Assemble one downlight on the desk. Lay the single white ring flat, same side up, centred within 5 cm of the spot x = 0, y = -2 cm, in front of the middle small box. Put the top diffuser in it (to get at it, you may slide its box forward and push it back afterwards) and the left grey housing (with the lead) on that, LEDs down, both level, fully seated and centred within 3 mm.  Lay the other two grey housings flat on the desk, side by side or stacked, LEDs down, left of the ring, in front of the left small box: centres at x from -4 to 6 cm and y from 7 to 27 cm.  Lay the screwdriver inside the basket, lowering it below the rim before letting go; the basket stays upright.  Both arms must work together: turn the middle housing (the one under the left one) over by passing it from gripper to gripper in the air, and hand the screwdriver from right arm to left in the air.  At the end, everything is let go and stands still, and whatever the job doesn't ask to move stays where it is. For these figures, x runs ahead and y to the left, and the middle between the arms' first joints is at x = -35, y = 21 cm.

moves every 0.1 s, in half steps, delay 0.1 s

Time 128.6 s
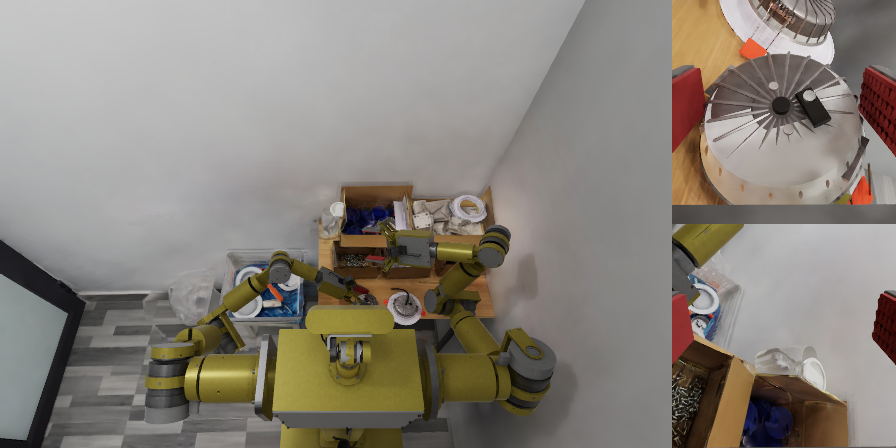C556 R522735395417543536487423562081e581770364 L535807379584551483507459409073e404791353

L505520504559524509500e528508490
L501510507544518508500e522506494
L502502505527510503500e511504494
L502500501511504500500e503502497
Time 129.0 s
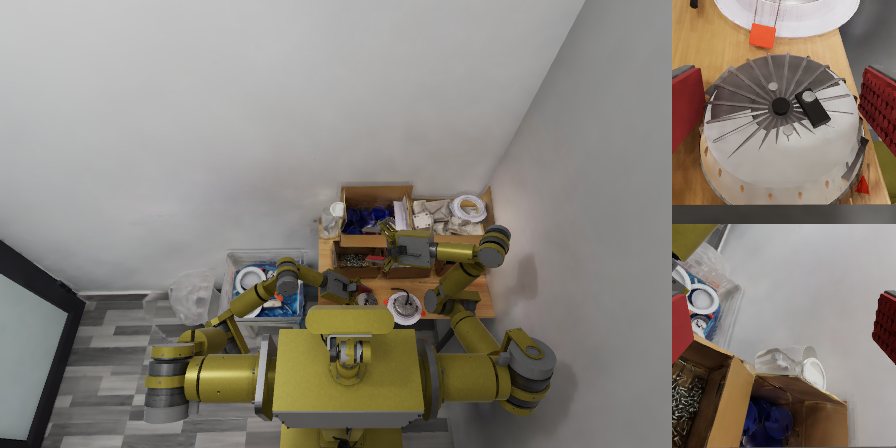C556 R522735395417543536487423562081e581770364 L536811380578561492492497400073e409793352

hold
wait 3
L500502500
L500504500
L500506500
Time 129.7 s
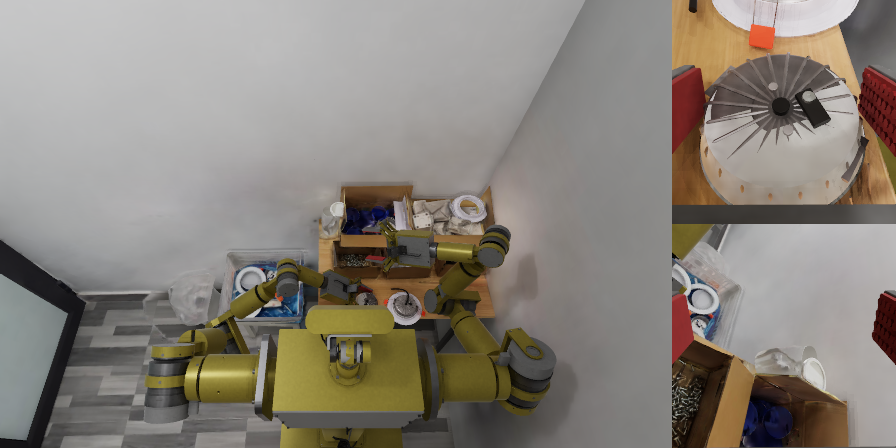C556 R522735395417543536487423562081e581770364 L536811380578562493491500400073e409793351

L500506500e514510486
L500504500e515510485
hold
L500504500
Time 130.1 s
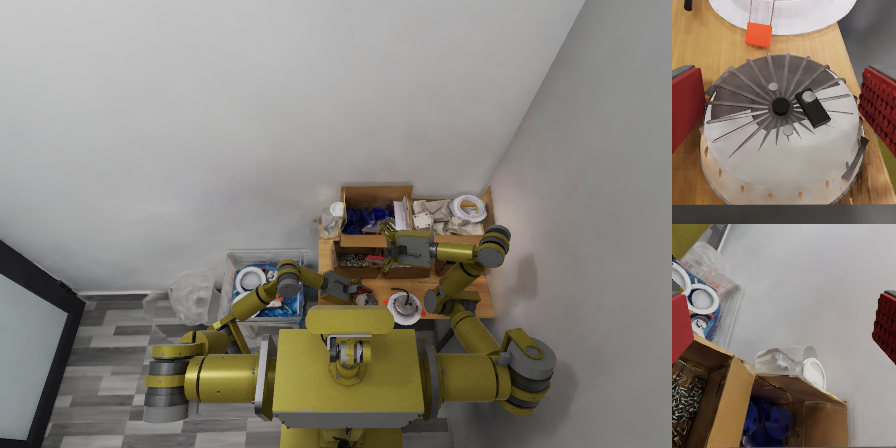C556 R522735395417543536487423562081e581770364 L536812379578562493490501400073e411794349

L500506500
L500506500
L500504500
L500504500
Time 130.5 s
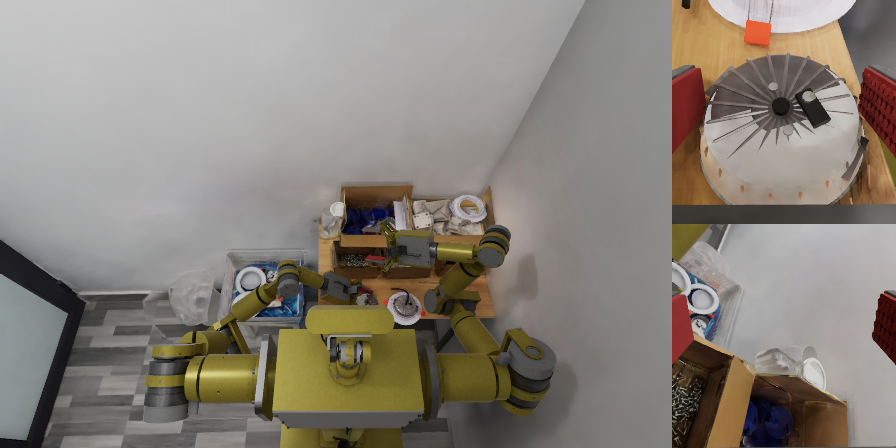C556 R522735395417543536487423562081e581770364 L536812379579561493490501400073e411795348

Le510506491
hold
hold
hold
